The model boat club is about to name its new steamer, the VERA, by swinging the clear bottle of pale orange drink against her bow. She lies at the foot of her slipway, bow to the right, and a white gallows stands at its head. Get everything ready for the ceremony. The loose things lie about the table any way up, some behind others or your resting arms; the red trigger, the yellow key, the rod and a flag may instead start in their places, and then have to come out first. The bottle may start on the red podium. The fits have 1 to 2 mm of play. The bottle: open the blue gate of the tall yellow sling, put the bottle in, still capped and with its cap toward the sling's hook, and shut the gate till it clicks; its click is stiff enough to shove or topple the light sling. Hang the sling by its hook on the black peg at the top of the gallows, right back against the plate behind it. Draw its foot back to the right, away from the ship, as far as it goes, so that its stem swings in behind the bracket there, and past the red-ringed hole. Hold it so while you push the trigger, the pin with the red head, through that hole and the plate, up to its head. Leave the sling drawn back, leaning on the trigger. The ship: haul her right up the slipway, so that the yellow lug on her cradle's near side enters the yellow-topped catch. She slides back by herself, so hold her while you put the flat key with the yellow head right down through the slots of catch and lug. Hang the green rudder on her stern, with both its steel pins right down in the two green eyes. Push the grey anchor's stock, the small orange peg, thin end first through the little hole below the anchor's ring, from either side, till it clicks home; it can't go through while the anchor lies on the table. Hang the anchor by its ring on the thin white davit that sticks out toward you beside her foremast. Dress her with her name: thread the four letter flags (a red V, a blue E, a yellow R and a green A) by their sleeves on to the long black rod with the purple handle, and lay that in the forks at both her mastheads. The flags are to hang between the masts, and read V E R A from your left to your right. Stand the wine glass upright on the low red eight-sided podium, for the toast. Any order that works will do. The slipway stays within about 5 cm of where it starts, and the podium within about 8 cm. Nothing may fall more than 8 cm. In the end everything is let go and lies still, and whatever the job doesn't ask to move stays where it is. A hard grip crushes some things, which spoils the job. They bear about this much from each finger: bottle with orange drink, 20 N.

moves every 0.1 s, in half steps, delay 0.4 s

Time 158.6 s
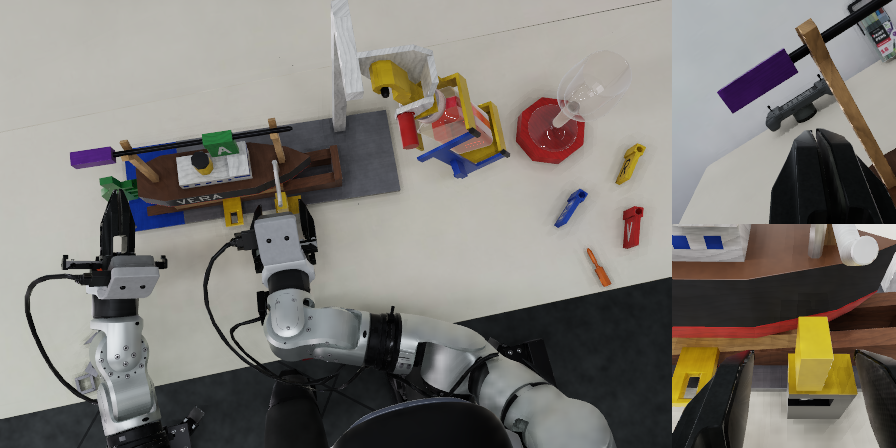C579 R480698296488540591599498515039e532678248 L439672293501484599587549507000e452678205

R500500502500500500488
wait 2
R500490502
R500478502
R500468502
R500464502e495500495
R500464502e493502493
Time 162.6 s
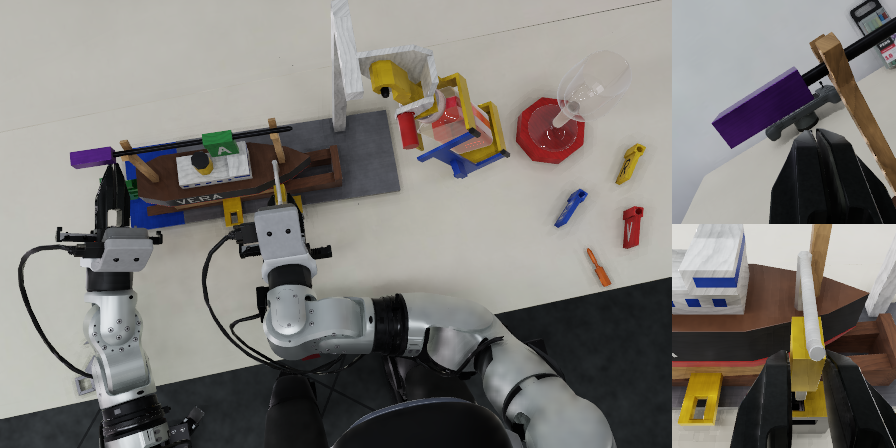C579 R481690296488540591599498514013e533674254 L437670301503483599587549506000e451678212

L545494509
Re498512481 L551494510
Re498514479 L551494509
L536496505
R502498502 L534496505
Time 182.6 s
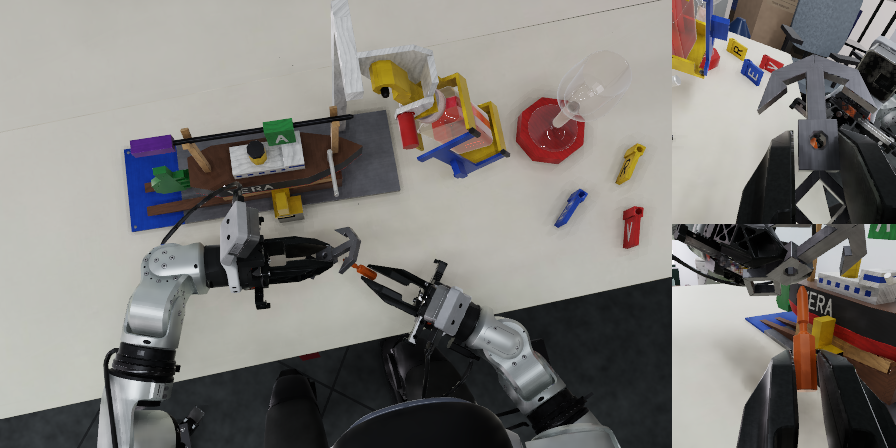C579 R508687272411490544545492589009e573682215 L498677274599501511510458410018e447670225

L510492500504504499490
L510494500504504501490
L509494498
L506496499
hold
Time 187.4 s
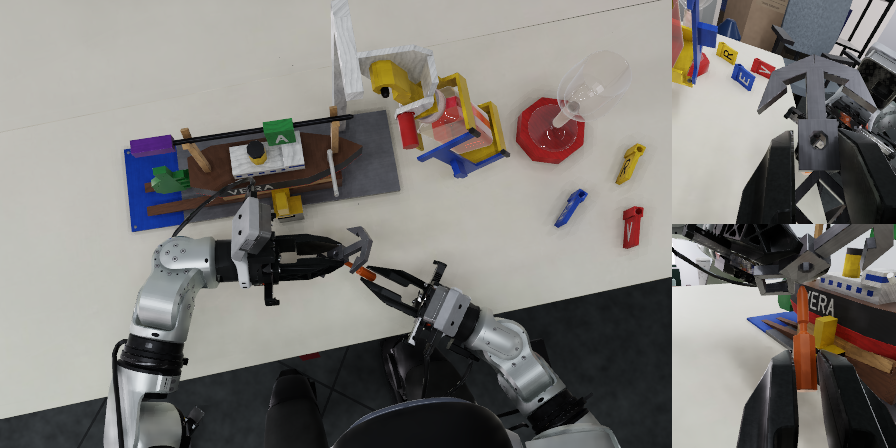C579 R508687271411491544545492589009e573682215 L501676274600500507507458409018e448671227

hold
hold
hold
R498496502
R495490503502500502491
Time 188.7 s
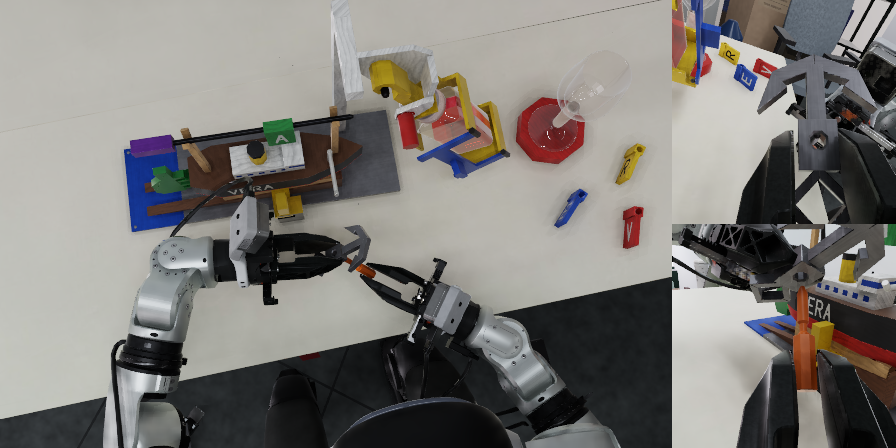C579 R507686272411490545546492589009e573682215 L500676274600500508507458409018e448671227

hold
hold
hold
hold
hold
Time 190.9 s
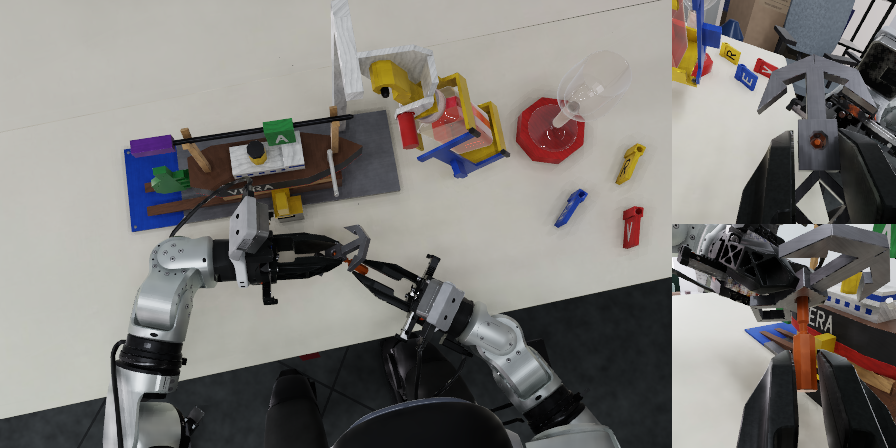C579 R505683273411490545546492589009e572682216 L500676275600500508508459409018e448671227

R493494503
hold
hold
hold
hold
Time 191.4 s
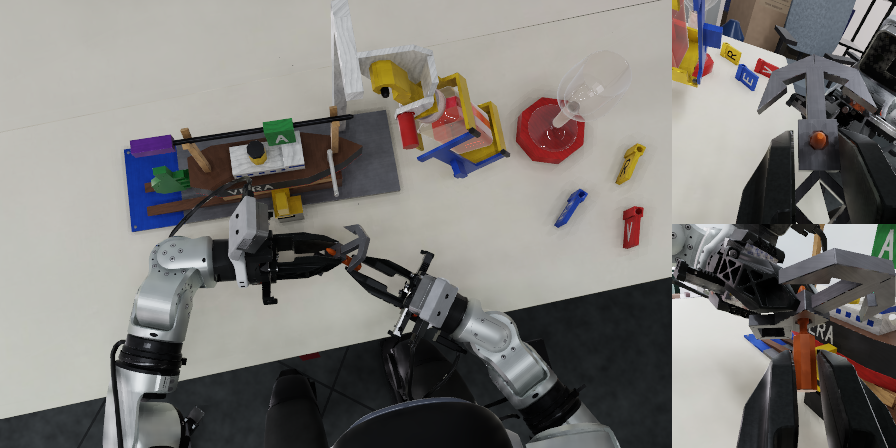C579 R503681274411490545546492589009e571683217 L500676275600500508508459409018e448671227

R498498500
R494496501
R491494502
R491492502
R491494502
R491492502
R491490504 L503498496
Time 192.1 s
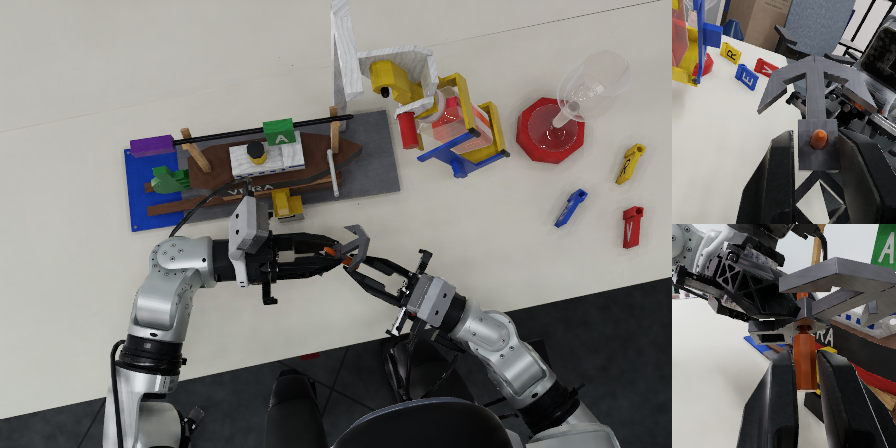C579 R502680274411490545546492589009e571683218 L500676275600500508508459409018e448671227

R489486504 L505500495
R491488502 L505500495
R494488499 L508500491498506498490
R494488499 L508500491498506498490
R494488499 L508500491498506498490
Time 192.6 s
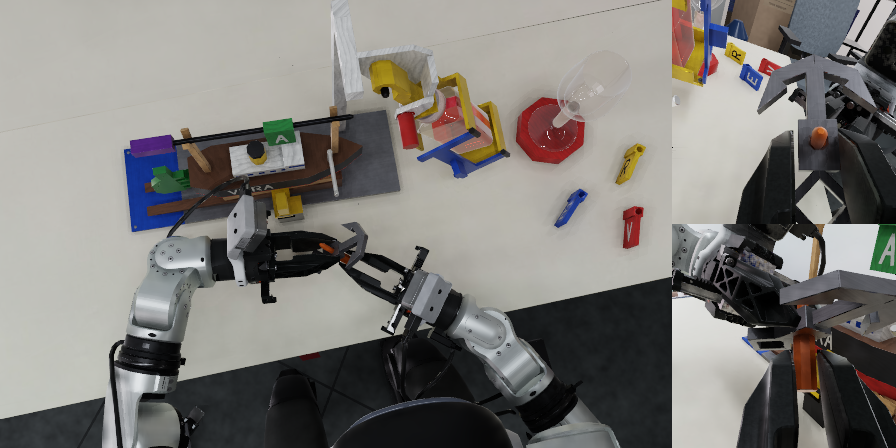C579 R501680275411491546546492588009e571683219 L500676275599501510510459409018e448670227

R494488499 L508500491498506498490
R496488499 L508500489498506498490
R496488499 L510500492498506498490
R496488499 L510500492498506498490
R498496498502498500491 L508500491498506498490
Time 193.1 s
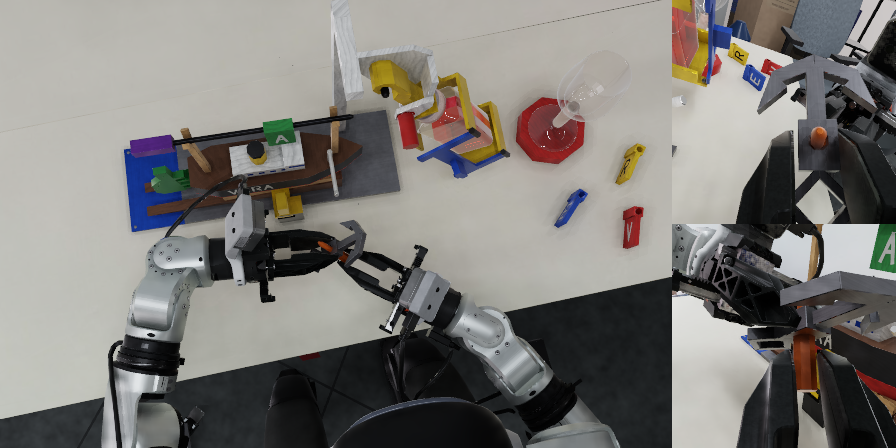C579 R501680275411492546546493588009e570684219 L499676276599501511510459409018e448670227

R502504498500500500491 L508500491498506498490
R502504498500500500514 L510500492498506498490
R500502498500500500514 L510498492
R500500500500500500510 L505500497
L497498504
L495500505
L495500505
L497498504
R511502496
R520502490
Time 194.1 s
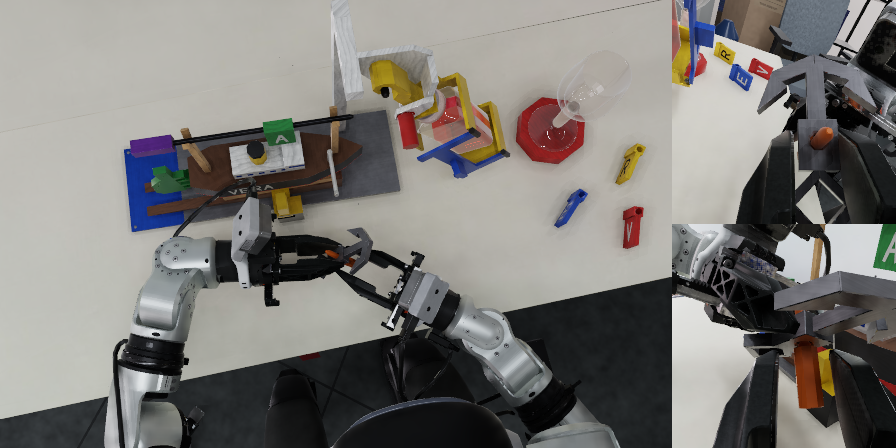C579 R500680275411492546546493588022e570684219 L501676274600499507506458409018e448671227

R532502484
R539498479
R559496492502506502500 L495500503507500506490
R573492505502512500500 L493500507514502511490
R563490513502512500500 L493500507514502511490
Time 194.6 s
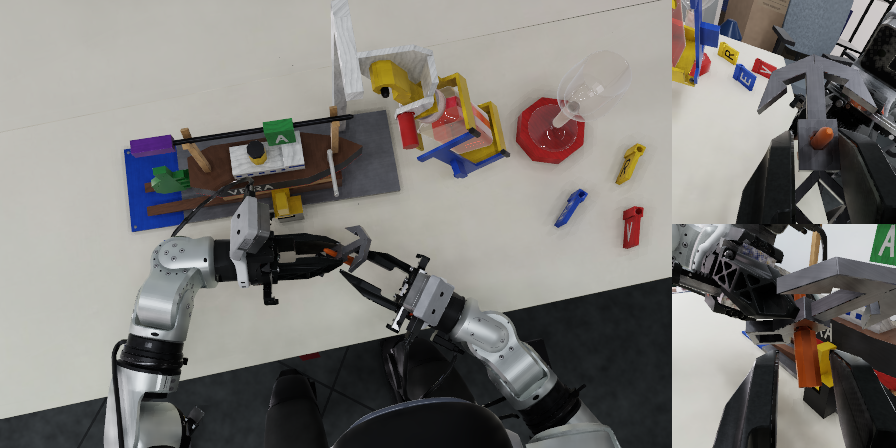C579 R503681274412493546547493588022e572682217 L500676274600500508507458410018e448671227

R564488517500514500500 L497502505516506511490
R571490521500516500500 L500506502518508514490
R583492525498520498500 L500506500521510517490
R559494520500514498500 L500508498514506513490e493486507
R563498521498516498500 L500508498514506513490e491484506
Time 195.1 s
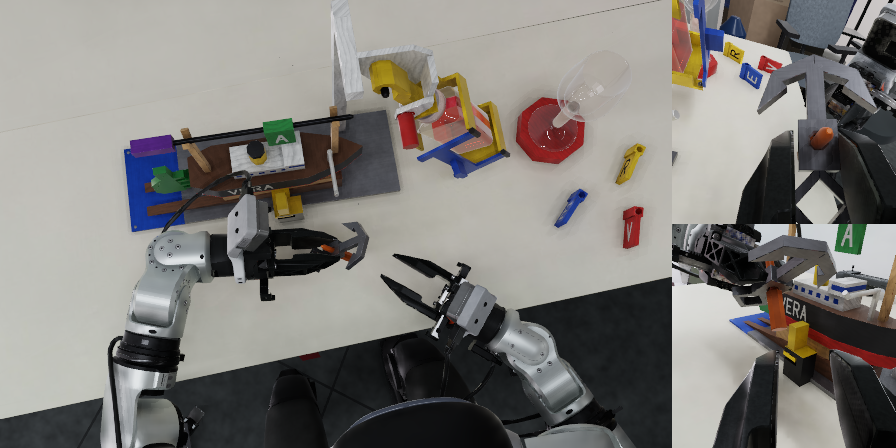C579 R515681273414494551552492585022e578677211 L500675275600504507508465407018e447669228

R573502523496518499500 L504506499516508513490
R587502526494520499500e526468493 L506504499520510514490
R565500520496514499500e521476498 L502506498516508513490
R567502522496516501500 L500508498516506513490
R574504526493522503500 L500508498518508514490
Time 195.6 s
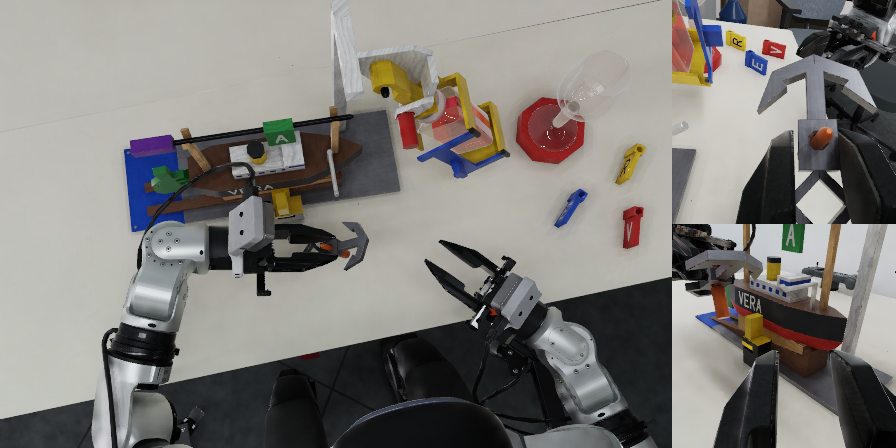C579 R529680277421495561561493579022e582673209 L499676276599513503506478403018e446667230

R590508531491524502500 L502508498521508517490
R567504522494518501500 L502506500516506513490
R540502514496510499500 L502508500521508517490
R519500506 L502508502528510522490
R514502503 L502512500533512527490e491478506
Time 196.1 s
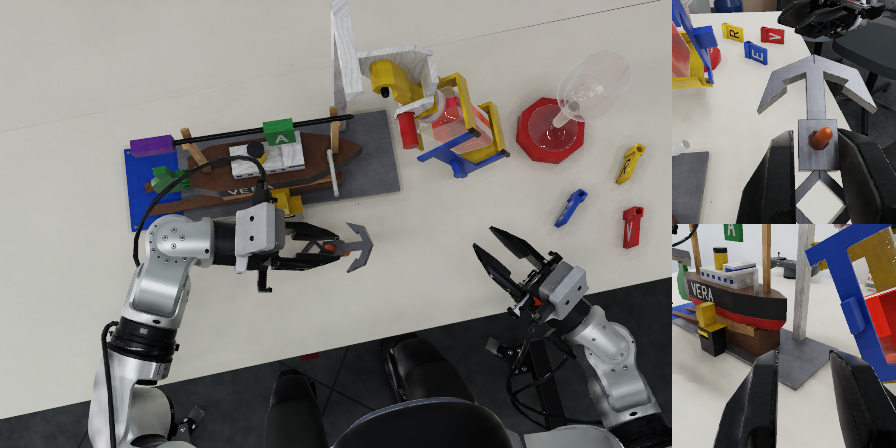C579 R543680282429497570570497571022e585669208 L500677276597522500501492400018e446665232

R512504502 L502514500535512528490e489478506
R512502502 L504516501533512527490
R512502502 L506516501533512527490
R508502502 L504514503535510530490
R504502501 L501514504535510530490
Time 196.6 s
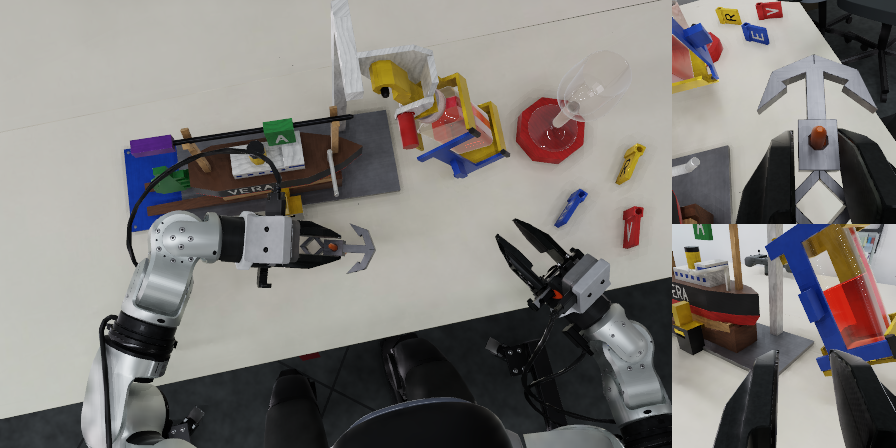C579 R549680284432498574574499568022e586668208 L500678276593537499494511401018e445663233

L501514504535510528490
L503514507535510528490
L501516506537510530490
L500514508537508530490
L500516508535508530490
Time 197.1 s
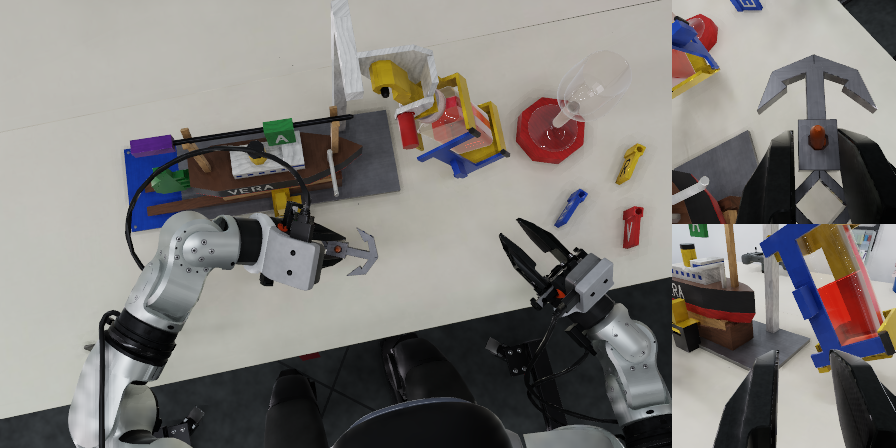C579 R550681284433499574574498567022e586668208 L501681276583555503481533408018e444659234

L502514509535508530490
L500514510534508532490
L500514512534508532490
L497514514534508532490
L497514514534508532490
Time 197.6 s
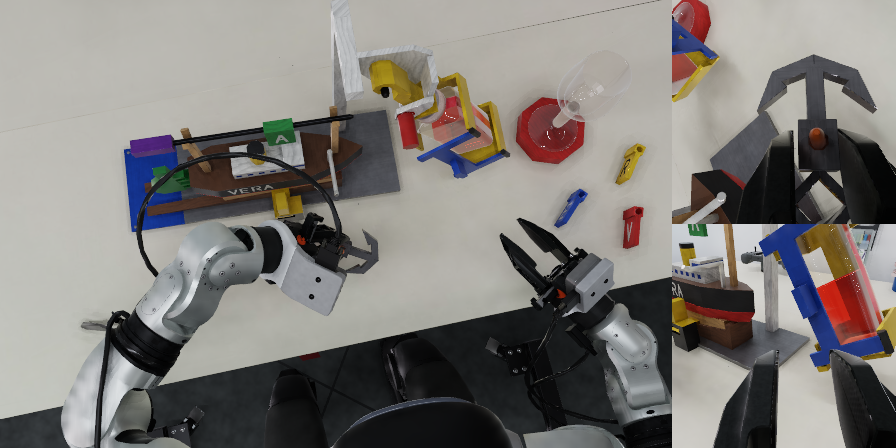C579 R550681284433499574574498567022e586668208 L501684277571569513465551421018e443657234

L499512514534508532490
L499510516534506532490
L501510516534508532490
L500510518532508533490
L500508520532508533490
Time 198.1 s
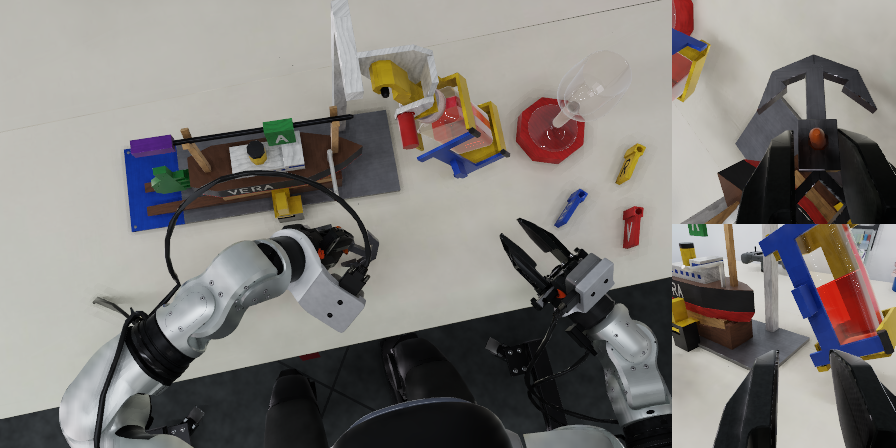C579 R550681284433499574574498567022e586668208 L501686279555579527447558438018e443656235

L498506520532508533490
L496506520534508534490
L498504520534510534490
L499502522532510533490
L499500524530510533490
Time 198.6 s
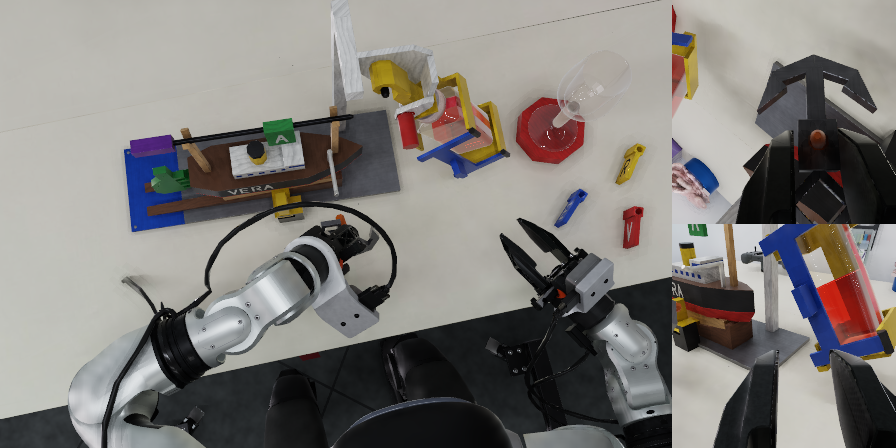C579 R550681284433499574574498567022e586668208 L501688282539582542429556457018e446656239

L498500518522506523490
L496500518520506522490
L498498520522508523490
L500496520520508522490
L499498514514504513490
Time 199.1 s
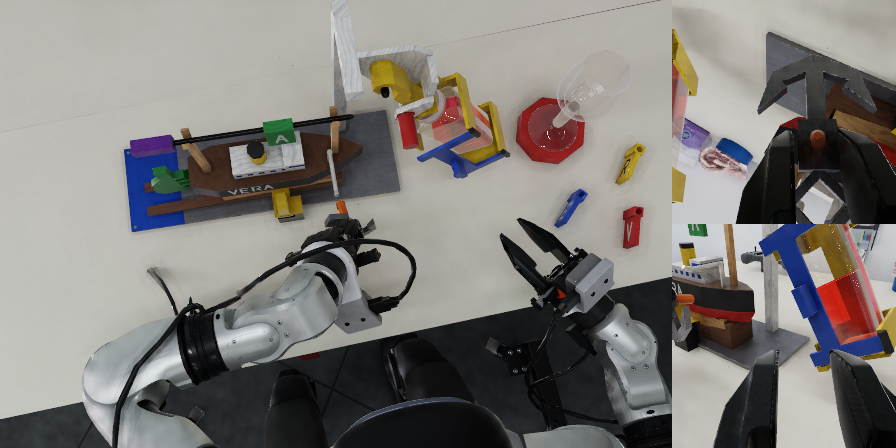C579 R550681284433499574574498567022e586668208 L501688286524578557414545475018e448656242

L498500508507502506490
L499498506
L499500504
L499500506
L499498506
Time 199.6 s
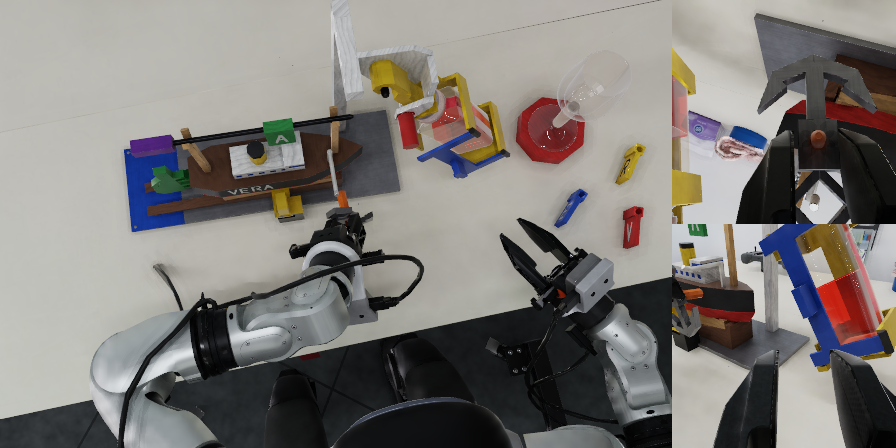C579 R550681284433499574574498567022e586668208 L501688289517574565408535484018e450655244

L499500504
hold
hold
hold
hold
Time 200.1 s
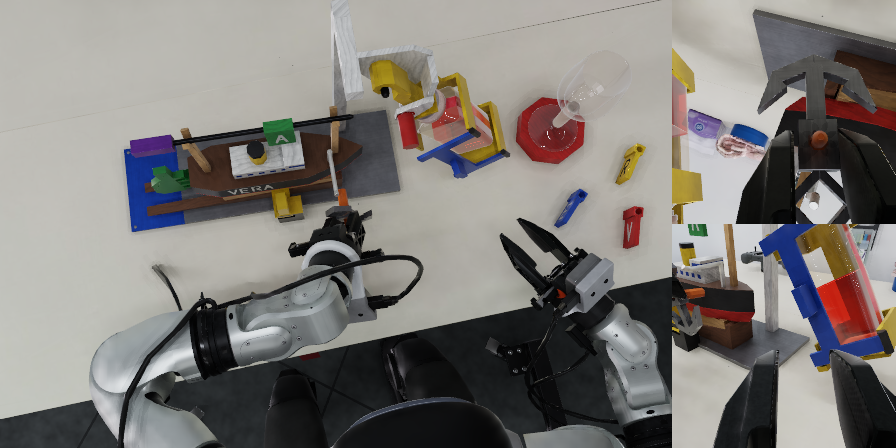C579 R550681284433499574574498567022e586668208 L501688289517574565408535484018e450655244

L502498502500498498490
L501496504
L500496508
L499496514
L499496514
L499496514
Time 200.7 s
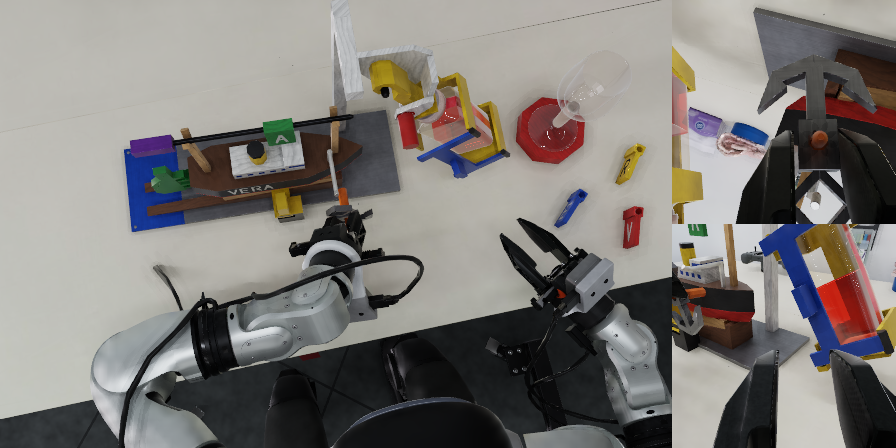C579 R550681284433499574574498567022e586668208 L501688290517573566408535484018e450655244

L499496516
L499496514
L499496514
L501498515
L499498514
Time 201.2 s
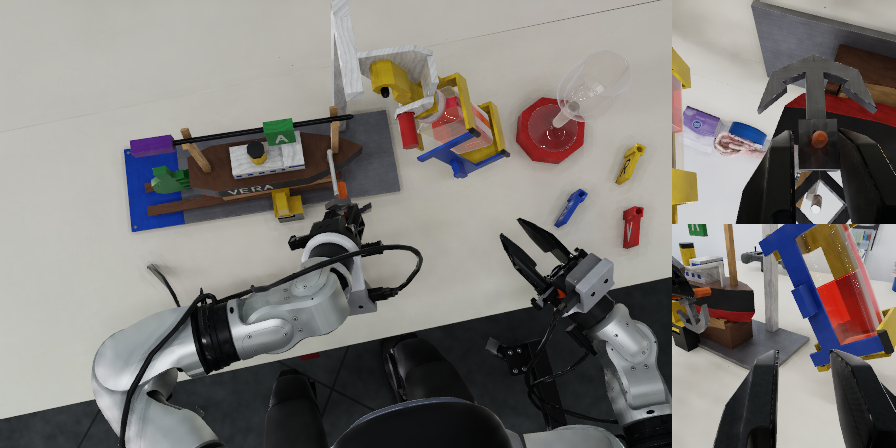C579 R550681284433499574574498567022e586668208 L500688292516573566408535484018e451655245

L500502512
L500506510
L501504506
hold
hold
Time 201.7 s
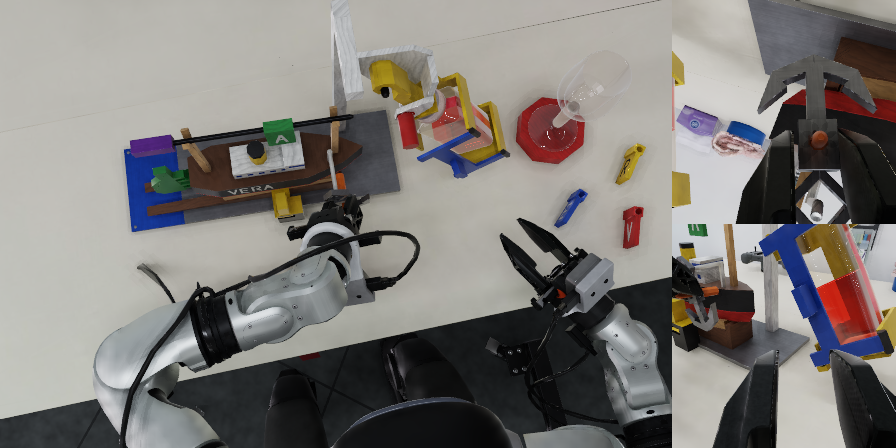C579 R550681284433499574574498567022e586668208 L500689295516573566408535484018e451655245

hold
hold
L500500500500500500514
L500500500500500500514
L500500500500500500511
hold
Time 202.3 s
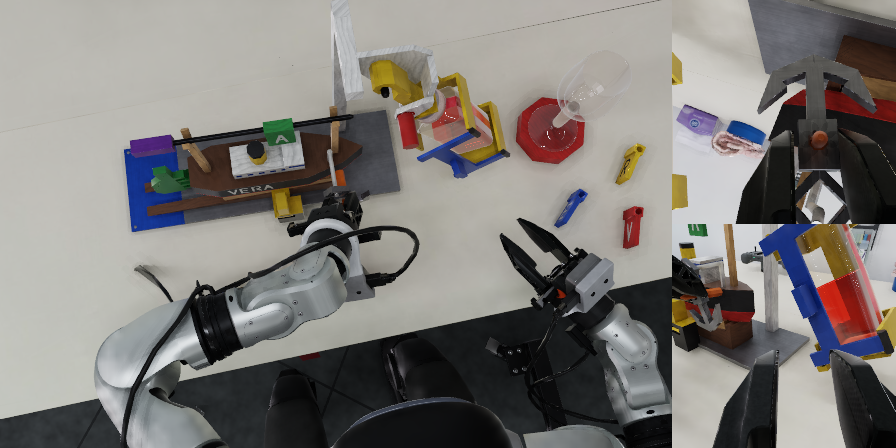C579 R550681284433499574574498567022e586668208 L500689296517573566408536484018e451655246

hold
hold
hold
L502496492
L502494482
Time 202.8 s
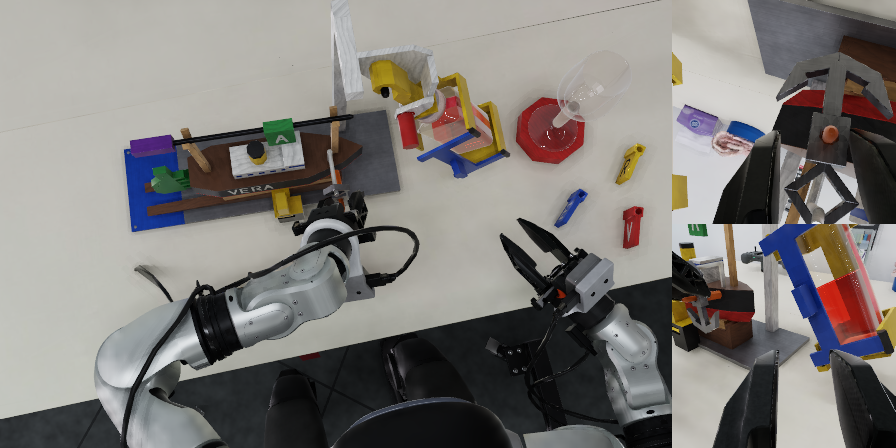C579 R550681284433499574574498567022e586668208 L500689296517573566408536484031e451655245

L503488468
L500484461
L496470469502494492513
L492456478502488488513
L481444494503482476507
L473438503500478469500
L464440507502478462500
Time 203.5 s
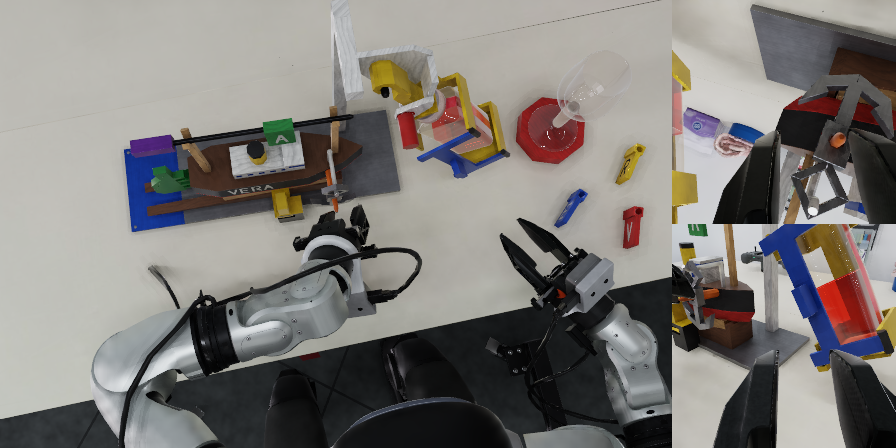C579 R550681284433499574574498567022e586668208 L500688290517573566408536484034e450655244

L464444505502480460500
L458454504505482458500
L458456506507484458500
L454464505507486457500
L454466505507488457500
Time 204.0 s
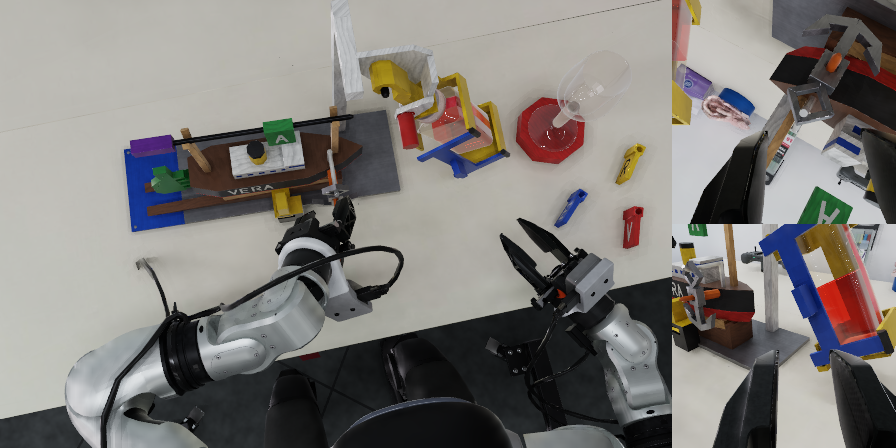C579 R550681284433499574574498567022e586668208 L494677289520569570420553472043e445653239

L450472504507488457500
L446474505509490457500
L442476506511490455500
L439476508511490455500
L434474511513490456500
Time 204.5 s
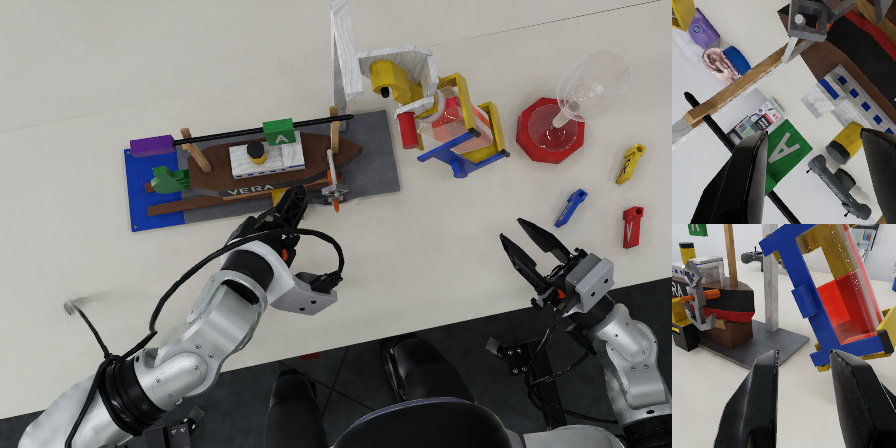C579 R550681284433499574574498567022e586668208 L484670290531558575444575465043e437649225

L428474512515488456500
L423474515519488459500
L427474516517490465500
L440476514516492473500
L451478512512492480500
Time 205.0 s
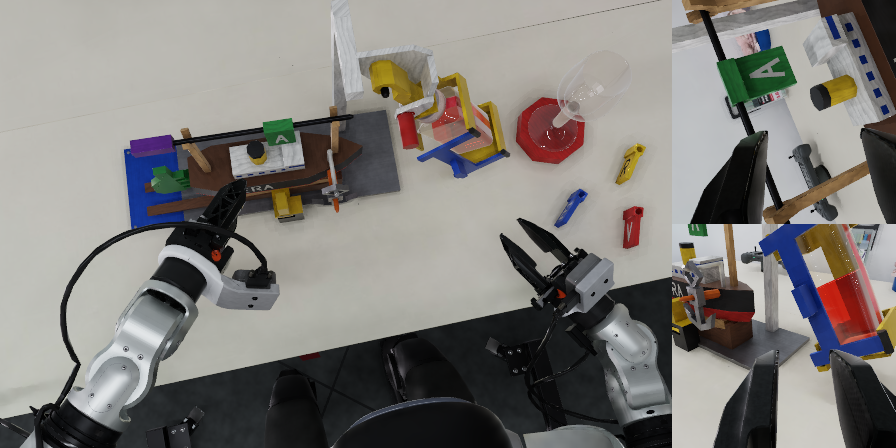C579 R550681284433499574574498567022e586668208 L470668291540542581474590466043e435643212

L459482510511492486500
L463484511508494489500
L470486508508494489500
L474486507508494491500
L478486506506496493500
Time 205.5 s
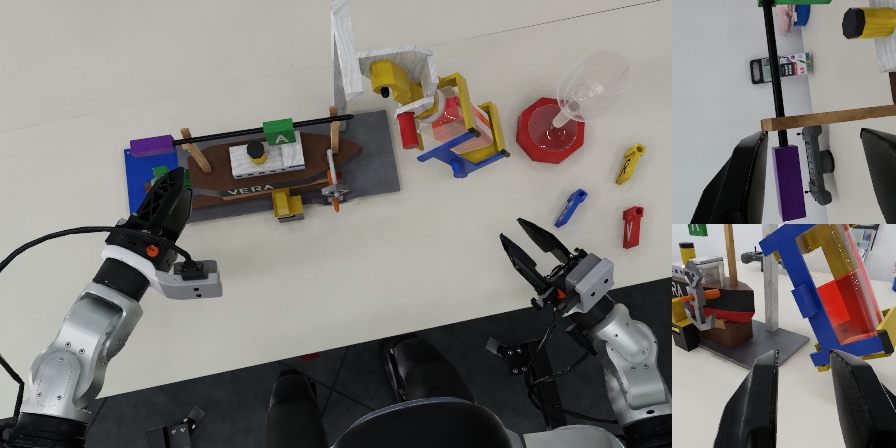C579 R550681284433499574574498567022e586668208 L458665294542524588496597476043e435643209

L478488506506496493500
L478488506506496493500
L478488506506496493500
L485486505505496495500
L489490504
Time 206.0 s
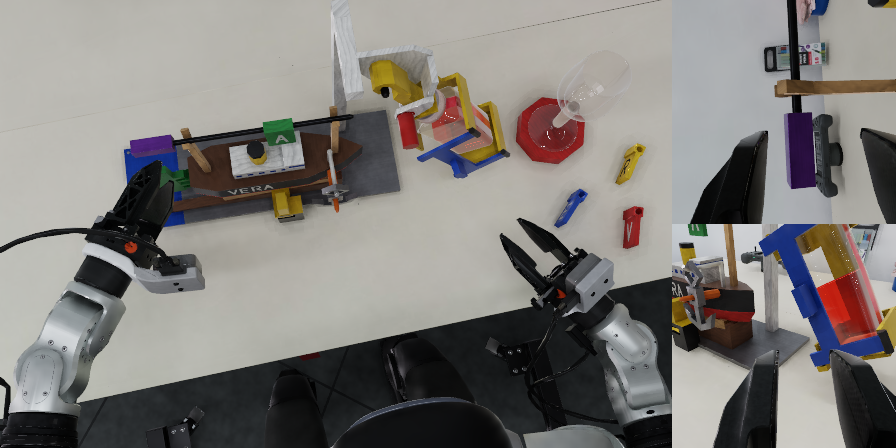C579 R550681284433499574574498567022e586668208 L453663295541517590502598480043e435645210

L493490503
L494492501
L494492501
L494492501
L496494501
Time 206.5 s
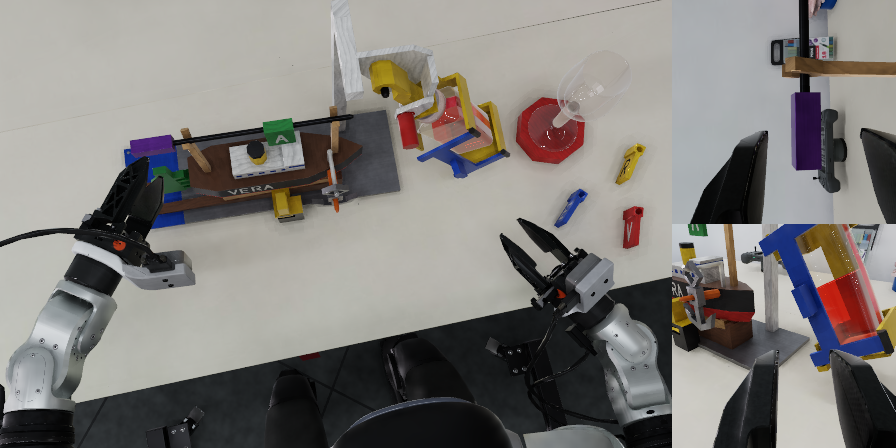C579 R550681284433499574574498567022e586668208 L451663296540514591505598482043e435646210

L496496501
L496498499
hold
hold
hold
hold
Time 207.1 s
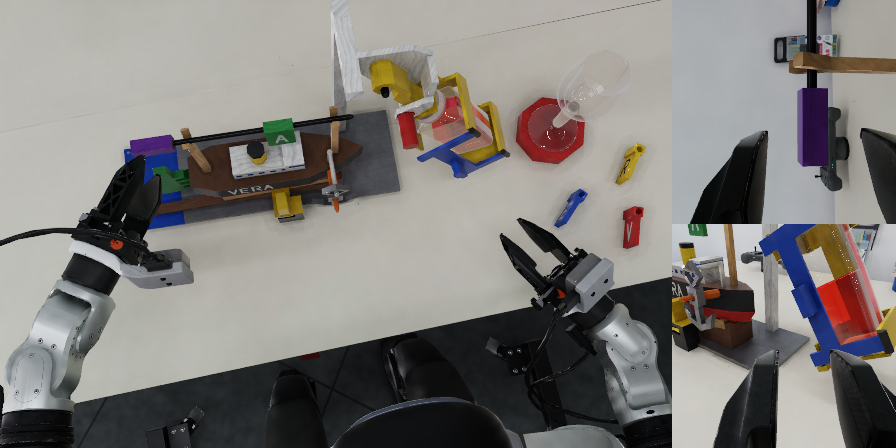C579 R550681284433499574574498567022e586668208 L450662297539513591506598483043e435646210

L506502511
L510504522
L513510537500502500500
L516520542
L515520536
L511518527497502504500
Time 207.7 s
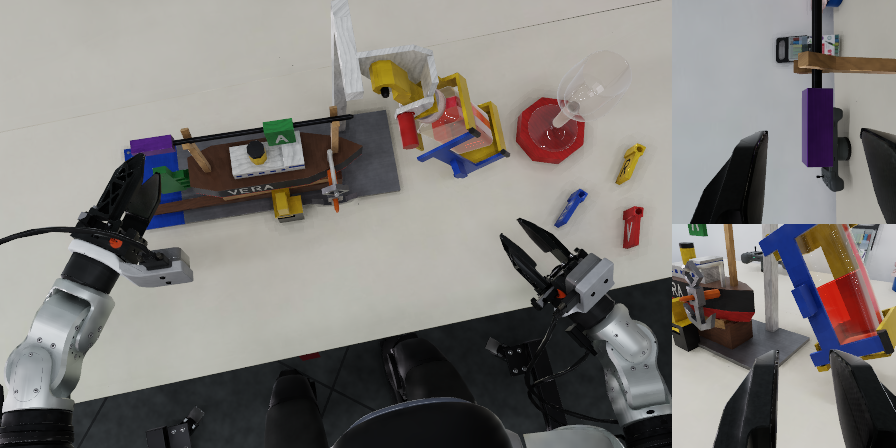C579 R550681284433499574574498567022e586668208 L450661298539512591506599484043e435646211

L505514515
L504510509
L505508503
L507504504
L506504501500502502460
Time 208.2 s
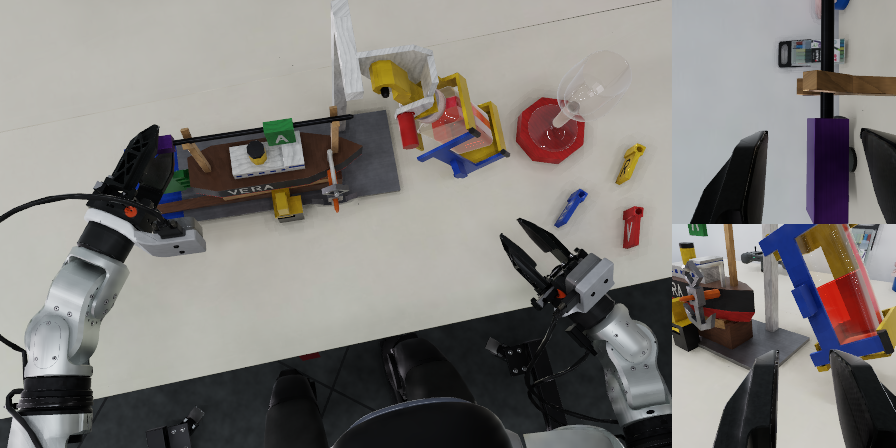C579 R550681284433499574574498567022e586668208 L453662305540511591507599485043e436652218

L506502501500502502460
L506502501500502502472
L506502501500502500484
L504502501500502500484
L504502501500500500484
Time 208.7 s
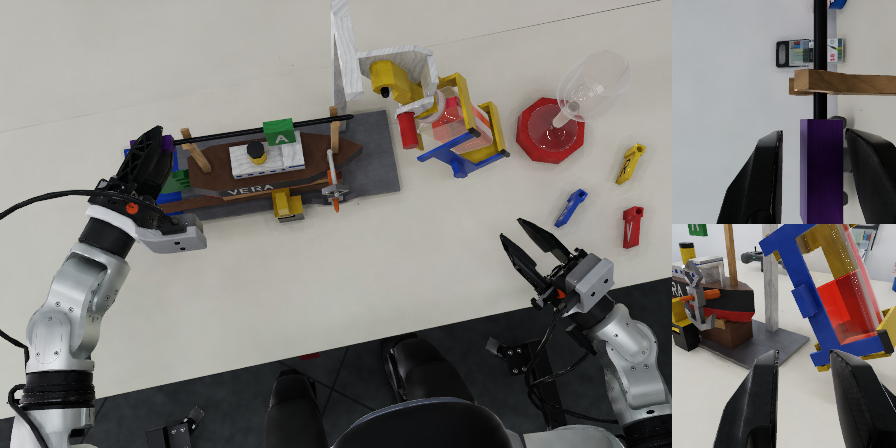C579 R550681284433499574574498567022e586668208 L453663306540512591506599484023e436653219

hold
hold
L500488498
L500472498
L500458498
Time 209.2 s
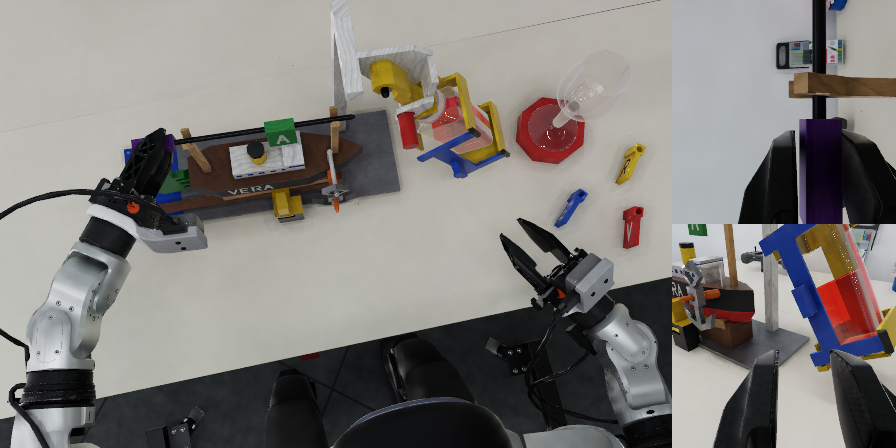C579 R550681284433499574574498567022e586668208 L453663306541512591505599485017e436653219

L500446500
L498460502
L498476502
L496486501
L496486501
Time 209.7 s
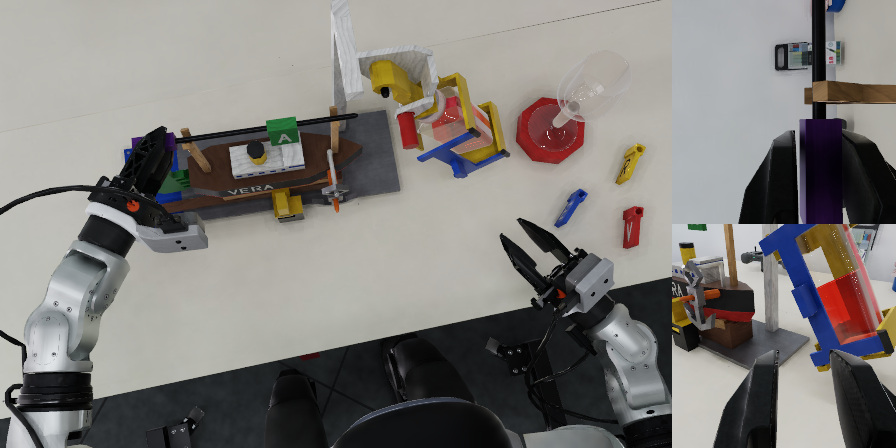C579 R550681284433499574574498567022e586668208 L454660306541514590505598483017e436651219

L496486501
L496486501
L498490500
L498494500
L498496500
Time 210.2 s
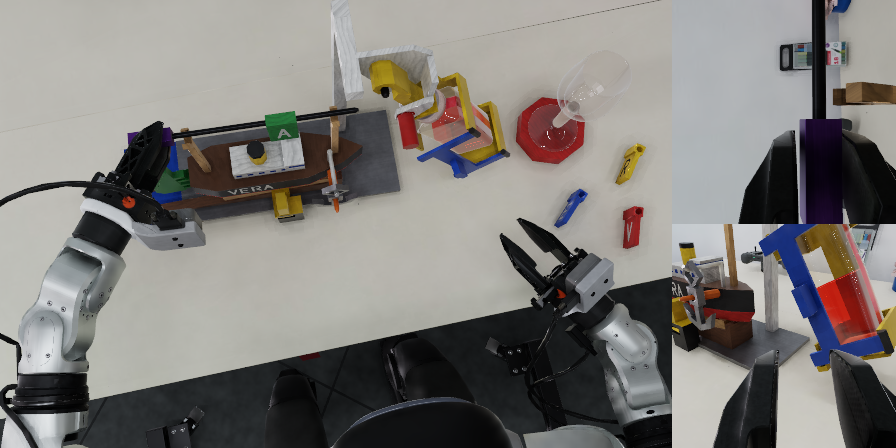C579 R550681284433499574574498567022e586668208 L454657306541513590505598483017e436650219

hold
hold
hold
R476500497503494505513 L498502481497504495490
R450498494506486509513 L496504462496506491490
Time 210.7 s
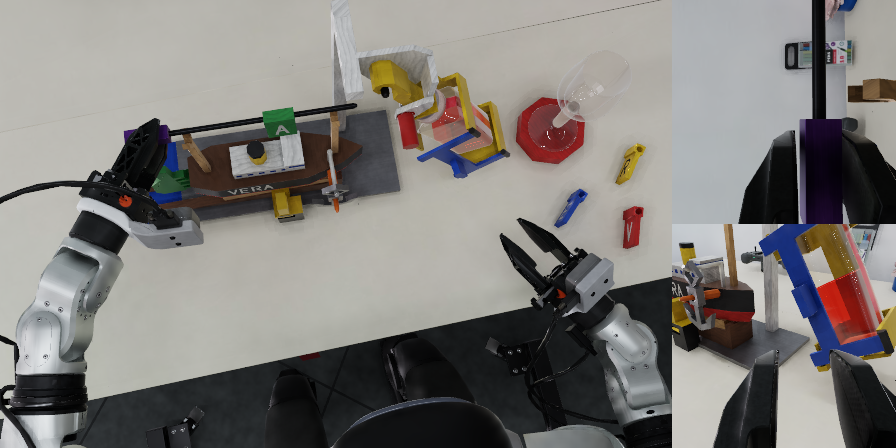C579 R550681284433499574574498567022e586668208 L454656306540512591506599484017e436650218

R427498489509478516507 L503514447492512488490
R417500485509472518500 L513518446490516488490
R425504487507476516500 L516518454490516488490
R426506485505474513500 L523530460487516493490
R420506483507472516500 L526544462484516497490
R433504486505474513500 L523542470486512499490
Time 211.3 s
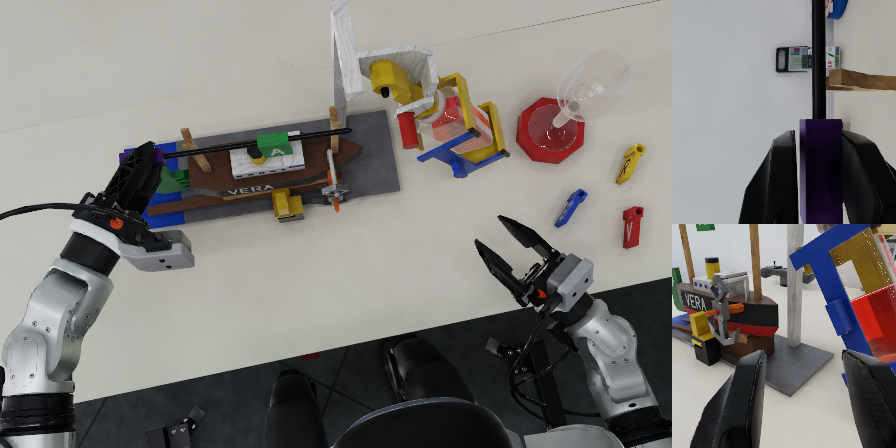C579 R541680283427492568568501573034e583672210 L453658299544514589509597480017e435647214

R431504486505472515500 L525552468485512503490
R424504484507468518500 L528564463485514505490
R439504487505476513500 L523554470487510505490
R442506484506474511500 L520552463493508503490
R440504484505472513500 L517552457496506501490
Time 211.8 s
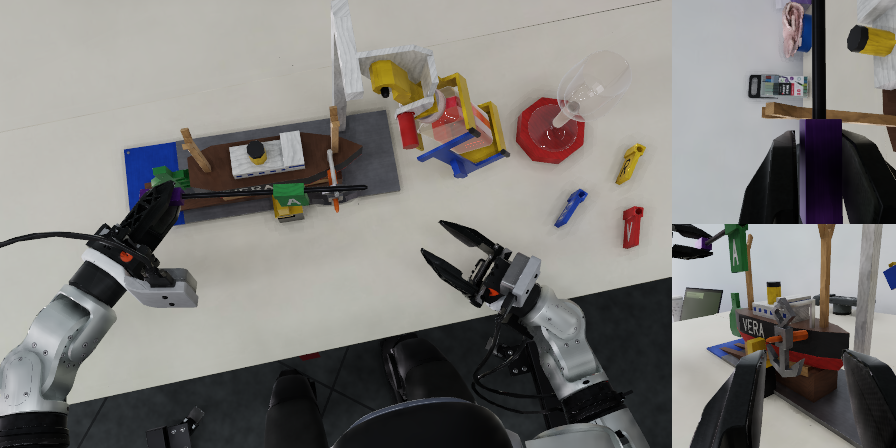C579 R526681281417479552553503585034e577679216 L457665291554520582510595470017e435645210

R445500489505474513500 L514546460497506504490
R453502488503474513500 L510522480
R457500489505476513500 L506508493
R459500490505476513500 L501508496
R469500490504482509500 L501508496
